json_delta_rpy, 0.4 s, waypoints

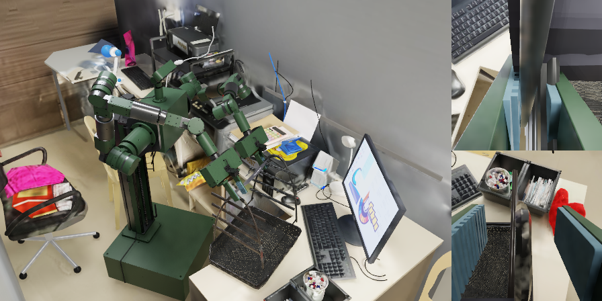R 550 -453 425, 65 -19 -74, -27 -96 1, 43. L 563 -159 348, 54 -15 -83, -28 -96 -1, 10. Camera 872 -1473 1341, -28 78 -56, 94 34 0

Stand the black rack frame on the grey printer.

{"right": {"position": {"x": 38.8, "y": -11.0, "z": 62.3}, "rotation": {"roll": 0.0, "pitch": -0.2, "yaw": -0.1}, "grip": 0.51}, "left": {"position": {"x": -0.2, "y": 1.8, "z": 4.5}, "rotation": {"roll": -0.5, "pitch": -0.4, "yaw": 0.4}, "grip": 0.00}}
